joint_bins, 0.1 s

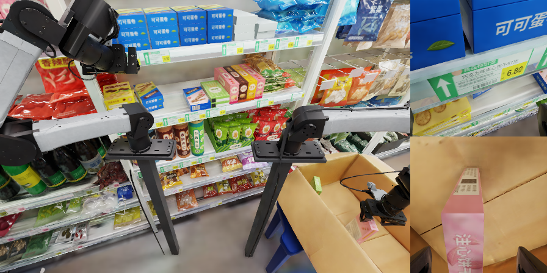R joints -100 170 92 -11 0 -87, -63 -616 -309, 0 -1 -100, -21 -98 1, 68. L joints -52 10 53 -90 -42 -37, 110 275 223, 84 2 -54, 3 -100 1, 98. Camera -426 0 419, 76 4 -65, 4 -100 -2

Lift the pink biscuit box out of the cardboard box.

128 130 129 129 128 128 177 128 128 128 128 128 128 255
